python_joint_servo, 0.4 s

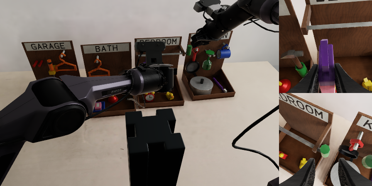R joints -12 110 -99 28 52 -47, 508 -257 244, 55 33 -77, 51 -86 0, 30. L joints -58 135 -113 66 55 -89, 463 -78 168, 87 6 -49, 4 -100 -4, 20. Camera -132 -8 579, 76 -5 -65, -7 -100 0
right.servo_j([-0.213, 1.917, -1.725, 0.497, 0.912, -0.820])
right.gripper.move(0.030)
left.servo_j([-1.010, 2.353, -1.974, 1.160, 0.958, -1.548])
left.gripper.move(0.020)

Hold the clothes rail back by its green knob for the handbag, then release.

right.servo_j([-0.169, 2.015, -1.735, 0.508, 0.814, -0.829])
left.servo_j([-1.010, 2.355, -1.973, 1.159, 0.958, -1.547])
left.gripper.move(0.007)
